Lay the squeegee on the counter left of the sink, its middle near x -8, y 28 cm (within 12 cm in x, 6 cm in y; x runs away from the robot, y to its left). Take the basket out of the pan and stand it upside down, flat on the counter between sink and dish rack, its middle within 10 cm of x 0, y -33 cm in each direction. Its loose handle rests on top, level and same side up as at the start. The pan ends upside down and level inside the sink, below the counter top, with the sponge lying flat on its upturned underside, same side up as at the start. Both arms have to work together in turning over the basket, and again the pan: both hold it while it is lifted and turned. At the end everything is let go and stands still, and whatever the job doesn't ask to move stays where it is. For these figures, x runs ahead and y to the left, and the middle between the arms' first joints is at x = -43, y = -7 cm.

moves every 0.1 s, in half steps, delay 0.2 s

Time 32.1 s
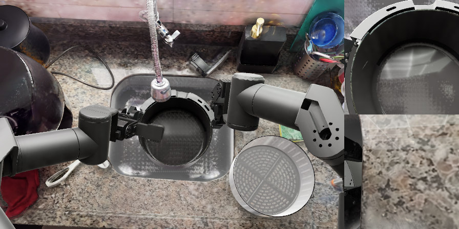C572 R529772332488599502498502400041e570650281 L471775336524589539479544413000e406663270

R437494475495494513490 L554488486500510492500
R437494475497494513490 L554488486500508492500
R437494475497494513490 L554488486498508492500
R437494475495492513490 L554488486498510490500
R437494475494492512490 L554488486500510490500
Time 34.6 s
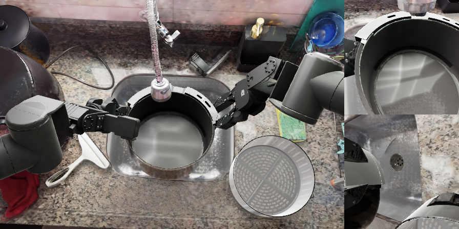C572 R524728317448585487496483402039e601630269 L466728322538587531479541411000e384642248

R457468473491494514490 L528476471502512491500
R457466473491496514490 L526478472502510491500
R458464466489496517490 L526474468500510492500
R459462462487496517490 L526472461500512490500
R459462462487496517490 L524472462502512489500
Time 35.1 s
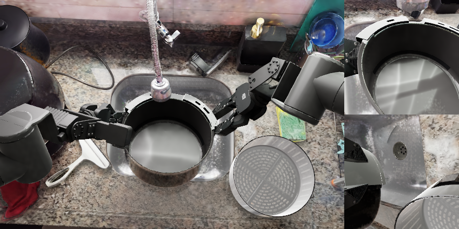C572 R523726310443580479496472404039e603631268 L465725317543585530479542412000e380643240

R457462463487496517490 L522474460502512489500
R461466474491496514490 L526480470500510492500
R462466476493496514490 L524480472501510494500
R461462472491498516490 L524476470501512494500
R460462470489498517490 L524474468500512492500
